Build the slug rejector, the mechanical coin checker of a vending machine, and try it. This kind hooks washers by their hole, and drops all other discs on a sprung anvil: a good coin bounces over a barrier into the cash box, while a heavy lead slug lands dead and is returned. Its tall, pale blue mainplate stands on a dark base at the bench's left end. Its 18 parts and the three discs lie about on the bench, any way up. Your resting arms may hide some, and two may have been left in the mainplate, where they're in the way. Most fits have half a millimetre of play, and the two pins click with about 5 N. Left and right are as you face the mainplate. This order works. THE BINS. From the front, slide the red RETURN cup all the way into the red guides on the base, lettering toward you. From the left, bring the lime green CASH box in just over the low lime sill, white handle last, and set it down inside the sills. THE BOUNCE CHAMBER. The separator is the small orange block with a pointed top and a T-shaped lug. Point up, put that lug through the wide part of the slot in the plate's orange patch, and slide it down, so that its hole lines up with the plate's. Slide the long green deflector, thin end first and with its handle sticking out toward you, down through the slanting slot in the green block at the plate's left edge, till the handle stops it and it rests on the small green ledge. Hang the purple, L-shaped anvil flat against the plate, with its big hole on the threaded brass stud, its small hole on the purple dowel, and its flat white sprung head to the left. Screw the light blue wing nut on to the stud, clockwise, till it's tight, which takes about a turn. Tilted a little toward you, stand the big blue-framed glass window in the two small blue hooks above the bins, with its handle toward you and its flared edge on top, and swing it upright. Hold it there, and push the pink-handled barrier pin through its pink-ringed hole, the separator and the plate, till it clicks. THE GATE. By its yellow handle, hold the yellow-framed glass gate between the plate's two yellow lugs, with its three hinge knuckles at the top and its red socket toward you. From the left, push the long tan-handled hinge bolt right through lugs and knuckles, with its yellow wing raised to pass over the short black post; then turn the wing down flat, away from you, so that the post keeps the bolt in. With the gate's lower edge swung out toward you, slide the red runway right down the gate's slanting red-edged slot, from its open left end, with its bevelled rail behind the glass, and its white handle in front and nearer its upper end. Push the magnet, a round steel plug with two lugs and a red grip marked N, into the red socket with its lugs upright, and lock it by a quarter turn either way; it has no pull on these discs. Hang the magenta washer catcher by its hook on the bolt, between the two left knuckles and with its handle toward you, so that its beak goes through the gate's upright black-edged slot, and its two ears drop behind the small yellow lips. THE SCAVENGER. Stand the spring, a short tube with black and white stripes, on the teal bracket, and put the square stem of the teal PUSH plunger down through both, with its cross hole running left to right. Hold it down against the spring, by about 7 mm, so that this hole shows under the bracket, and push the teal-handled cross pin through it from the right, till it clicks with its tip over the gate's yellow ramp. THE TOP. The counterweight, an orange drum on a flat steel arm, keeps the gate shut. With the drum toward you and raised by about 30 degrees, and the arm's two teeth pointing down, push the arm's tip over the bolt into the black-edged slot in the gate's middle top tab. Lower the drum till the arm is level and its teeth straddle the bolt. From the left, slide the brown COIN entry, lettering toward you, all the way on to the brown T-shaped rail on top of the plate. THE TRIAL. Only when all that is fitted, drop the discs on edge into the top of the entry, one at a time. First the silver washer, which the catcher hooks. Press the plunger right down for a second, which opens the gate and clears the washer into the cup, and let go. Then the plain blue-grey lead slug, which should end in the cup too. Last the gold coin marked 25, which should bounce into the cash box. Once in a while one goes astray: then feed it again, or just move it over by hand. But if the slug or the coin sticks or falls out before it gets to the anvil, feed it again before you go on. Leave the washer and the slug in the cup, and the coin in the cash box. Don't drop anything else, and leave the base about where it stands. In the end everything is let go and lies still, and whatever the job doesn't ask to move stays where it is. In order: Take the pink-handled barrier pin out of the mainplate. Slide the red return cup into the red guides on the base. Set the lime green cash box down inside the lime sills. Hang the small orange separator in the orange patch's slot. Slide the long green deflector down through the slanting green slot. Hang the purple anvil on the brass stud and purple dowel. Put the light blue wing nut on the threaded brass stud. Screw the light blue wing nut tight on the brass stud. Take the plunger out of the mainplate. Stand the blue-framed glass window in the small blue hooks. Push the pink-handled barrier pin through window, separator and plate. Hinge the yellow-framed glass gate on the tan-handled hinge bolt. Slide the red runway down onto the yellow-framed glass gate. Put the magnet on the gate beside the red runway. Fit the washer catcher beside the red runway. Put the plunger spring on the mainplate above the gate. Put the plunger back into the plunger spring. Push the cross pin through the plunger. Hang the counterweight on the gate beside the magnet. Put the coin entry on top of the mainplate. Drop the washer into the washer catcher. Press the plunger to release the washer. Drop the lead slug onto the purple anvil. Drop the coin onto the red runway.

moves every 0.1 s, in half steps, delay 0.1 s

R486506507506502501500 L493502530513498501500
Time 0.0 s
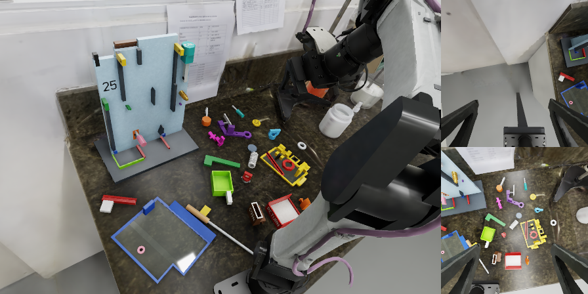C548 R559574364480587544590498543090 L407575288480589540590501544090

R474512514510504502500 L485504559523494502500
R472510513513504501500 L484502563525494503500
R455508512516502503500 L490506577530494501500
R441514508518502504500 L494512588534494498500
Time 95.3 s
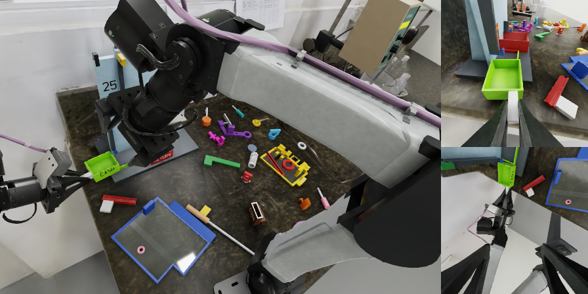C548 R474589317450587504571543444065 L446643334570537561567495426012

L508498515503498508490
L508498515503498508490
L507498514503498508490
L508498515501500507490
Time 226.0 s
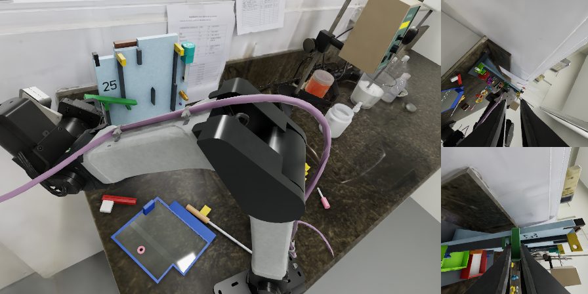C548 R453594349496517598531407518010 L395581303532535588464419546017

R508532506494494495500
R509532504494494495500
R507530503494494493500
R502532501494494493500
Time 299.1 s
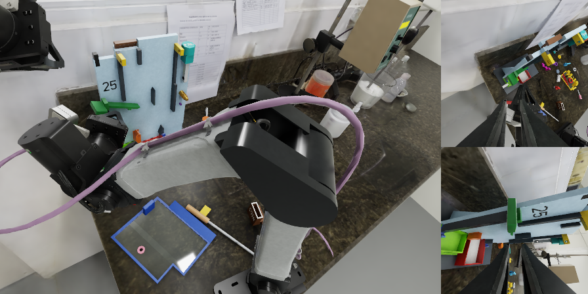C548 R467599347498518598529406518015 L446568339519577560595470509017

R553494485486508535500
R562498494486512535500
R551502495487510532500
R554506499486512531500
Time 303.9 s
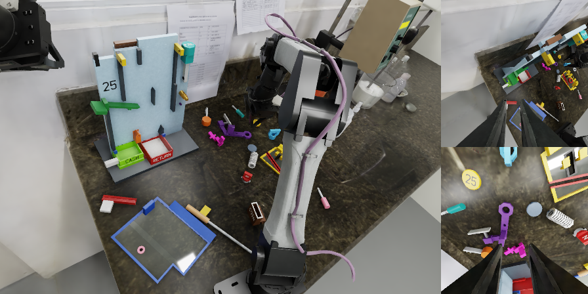C548 R549629392493600502520503402033 L446568339519577560595470509017

R435520520494516537500
R439520513494514532500
R443518513495510529500
R447514515496508527500
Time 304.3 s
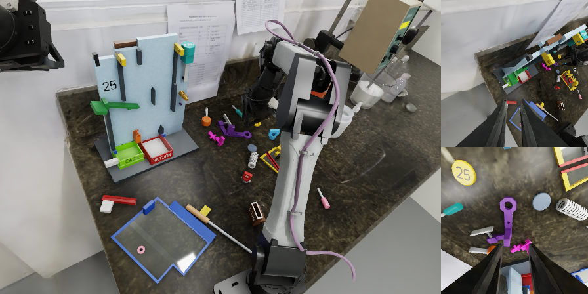C548 R546632394486599500512502401033 L446568339519577560595470509017

R449512518497506525500
R451514519497504525500
R452514513495504524500
R453510507496502522500
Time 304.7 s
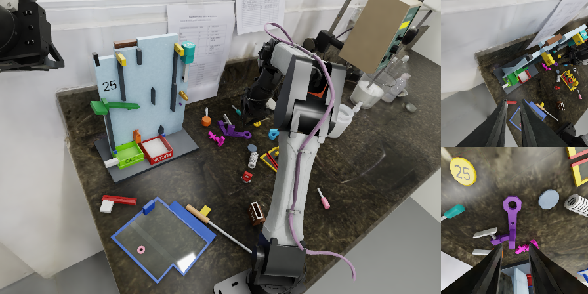C548 R545634397484599501509502400033 L446568339519577560595470509017

R455506501497500521500
R455502501497500521500
R455502501497500521500
R455502501497500521500
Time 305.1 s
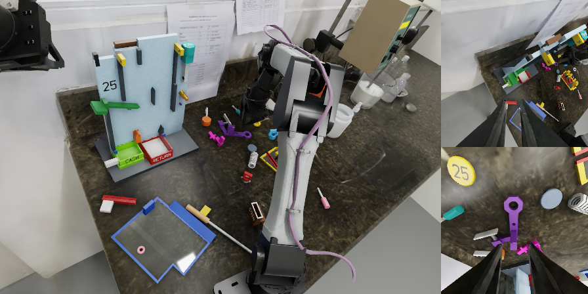C548 R545635397483599500508502400033 L446568339519577560595470509017

R457502502497498521500
R461502499498498519500
R468500498498498514500
R477498498499498511500
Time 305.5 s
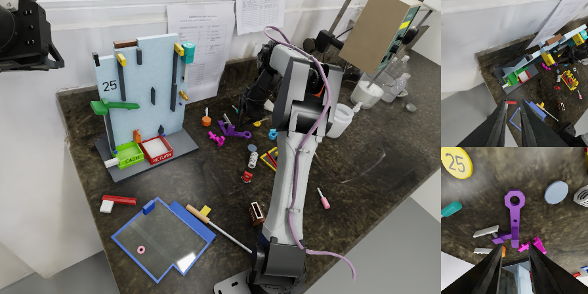C548 R543635397477597500507502400033 L446568339519577560595470509017

R484500497499498506500
R488500497
R492502498
hold
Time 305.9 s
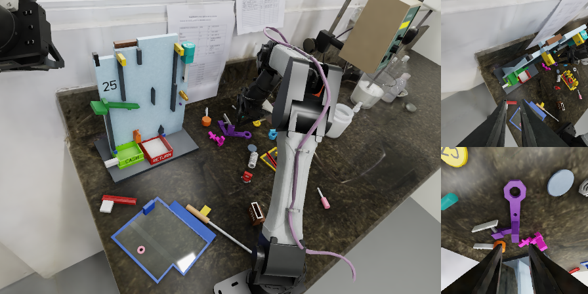C548 R540635397474597500507502400033 L446568339519577560595470509017

hold
R503502499
R504502500
R503502499
R503502499
R503502499
R503502499
hold
R497520505502502501500
R493534510503502499500
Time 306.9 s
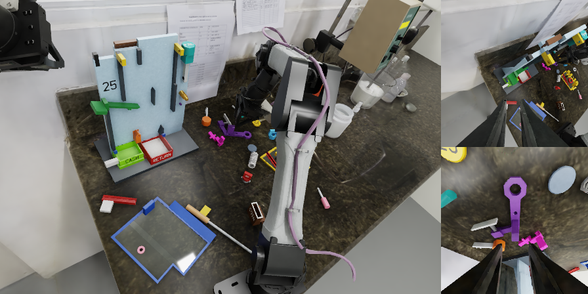C548 R540636397474597499507501400033 L446568339519577560595470509017

R491538514
R489534515
R488528512
R491524509
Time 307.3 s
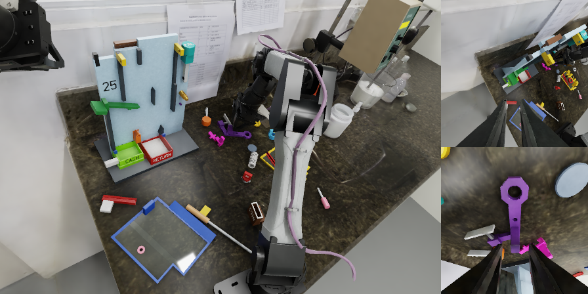C548 R539641397474597499507501400033 L446568339519577560595470509017

R493520510
R495514511
R495514506503500499500
R495516502
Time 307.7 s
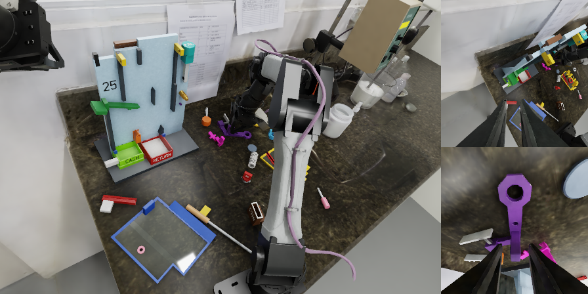C548 R538644397474597500507501400033 L446568339519577560595470509017

R495518497500498500500
R496516498
R496508503
R497504505
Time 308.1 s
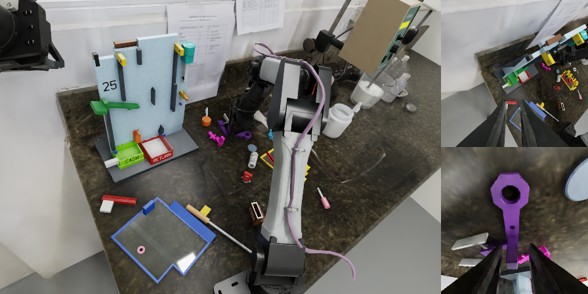C548 R537646396474597498507500400033 L446568339519577560595470509017

R497502505
R497502505
R497502505
R496502503
hold
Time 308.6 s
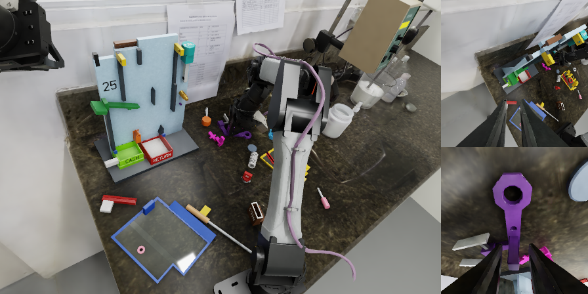C548 R537646397474597499508501400033 L446568339519577560595470509017

hold
hold
hold
R502498501498502499467
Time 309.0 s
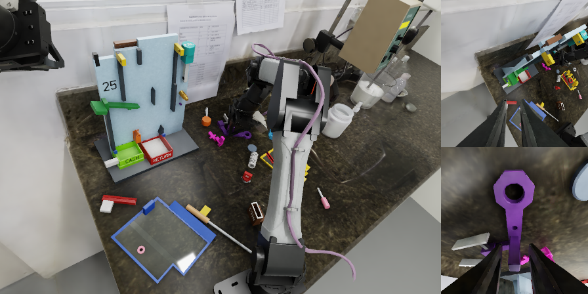C548 R537646397474597499508501400023 L446568339519577560595470509017

R502500501498500499467
R502498501498500499488
R502498501500500500489
R502498501500500500489
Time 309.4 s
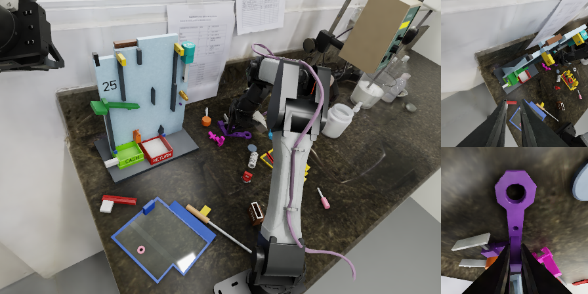C548 R537646397474597499508501400012 L446568339519577560595470509017

R502498501500500500489
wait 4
R502482496
R503464493498498499490
R510446498506490496490
R517434506517484492490
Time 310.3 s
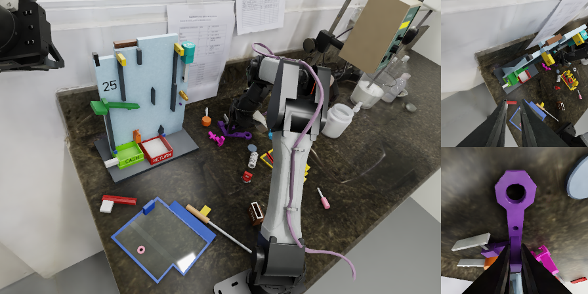C548 R537645396474597497508500400012 L446568339519577560595470509017

R529432505529474489490
R536424504540466486490
R541418502545460484490
R546420506551458482490
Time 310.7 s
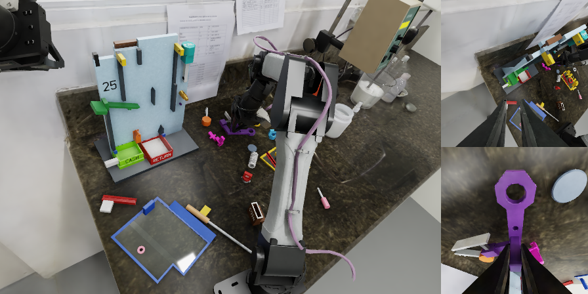C548 R540639393479598503523508403012 L446568339519577560595470509017

R546426506551458482490
R541432502551456480490
R535434505553456481490
R530434507553456481490
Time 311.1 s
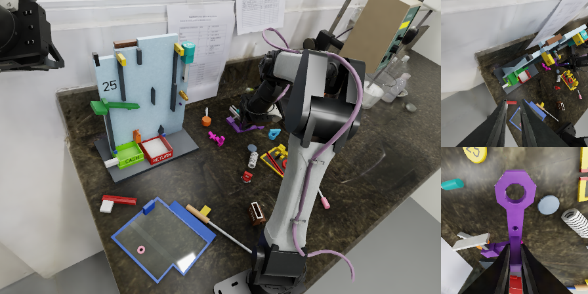C548 R545633389484597516543521412012 L446568339519577560595470509017

R524434509553456481490
R522434510553456481490
R515436509555456482490
R512438508555456482490
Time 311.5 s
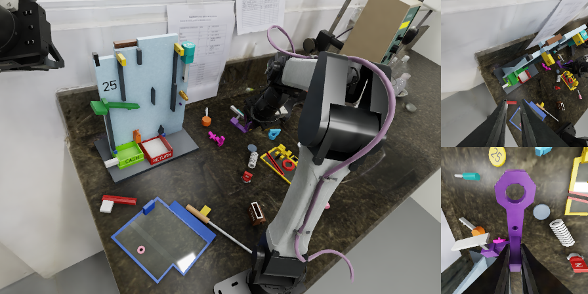C548 R548628385486594530561532428012 L446568339519577560595470509017

R505438509556456480490
R499438511556456480490
R495438511557456482490
R490438511557458482490
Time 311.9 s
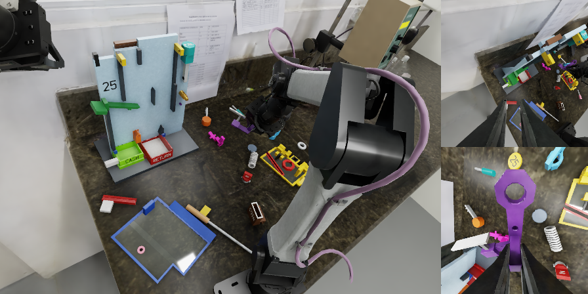C548 R548625381486589544578537450012 L446568339519577560595470509017

R484440510559456483490
R480440510559456483490
R471440511559456483490
R465440513559456483490
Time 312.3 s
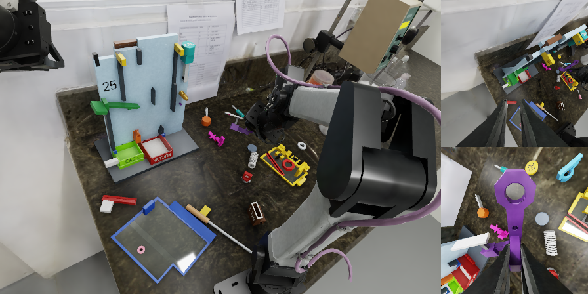C548 R546623378483582555588538470012 L446568339519577560595470509017

R459440512560456484490
R451442510560454484490
R446442508560452484490
R443440509562454485490
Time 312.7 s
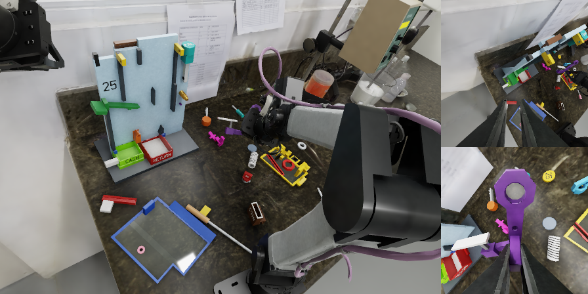C548 R541622375477574564594534494012 L446568339519577560595470509017

R437438508563454483490
R433438506565454484490
R429440506564454486490
R427440505566456487490
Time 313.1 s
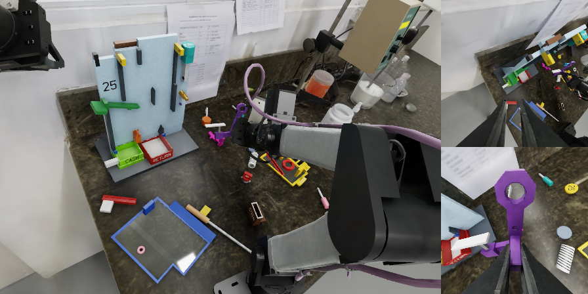C548 R533622372468564570595526519012 L446568339519577560595470509017

R420440505566456487490
R417438503566458487490
R415440502564458490490
R416448500562460491490
